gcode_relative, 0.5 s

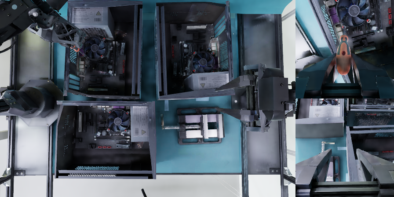R -1 -186 357, 0 71 -70, 100 0 0, 42. L 191 261 241, -1 0 -100, -32 -95 0, 22. Camera -19 14 830, 5 -2 -100, -1 -100 2

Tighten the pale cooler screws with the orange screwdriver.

T1 G91 G1 X0.0 Y0.0 Z0.0 A0.0 B0.0 C0.0 S42.2
T2 G91 G1 X-0.3 Y0.5 Z0.2 A-1.2 B0.1 C-58.3 S0.0
